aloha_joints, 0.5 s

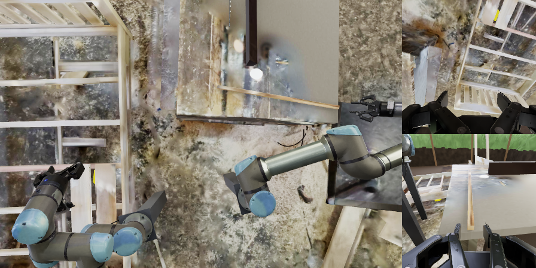R joints 5 -20 25 -39 -65 -343, 307 -920 60, 36 79 -49, 91 -41 0, 44. L joints 73 -127 111 -104 -81 -14, 372 374 441, 52 1 -86, -2 100 1, 88. Camera 293 -75 1390, 6 -4 -100, -26 -97 2
[1.280, -2.223, 1.936, -1.811, -1.417, -0.252, 1.00, 0.093, -0.342, 0.440, -0.686, -1.133, -5.994, 0.50]

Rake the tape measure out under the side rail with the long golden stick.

[1.280, -2.223, 1.936, -1.811, -1.417, -0.252, 1.00, 0.108, -0.424, 0.628, -0.800, -1.121, -5.987, 0.50]
